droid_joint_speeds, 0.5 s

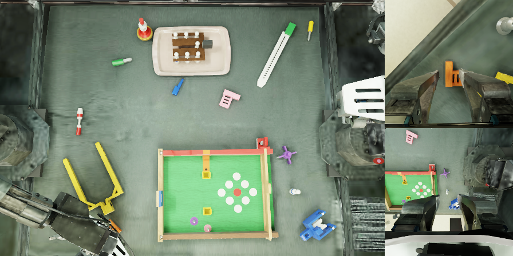R joints -1 -32 9 1 112 89, -2 -298 338, 0 1 -100, 1 -100 -1, 30. L joints -35 13 22 -17 57 108, -252 197 48, -19 17 -97, 68 73 -1, 29. Camera -116 -4 858, 18 -2 -98, 0 -100 2

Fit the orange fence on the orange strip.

[0.00, 0.00, 0.00, 0.00, 0.00, 0.00, 0.42, -0.01, 0.02, 0.01, 0.00, -0.02, 0.00, 0.45]
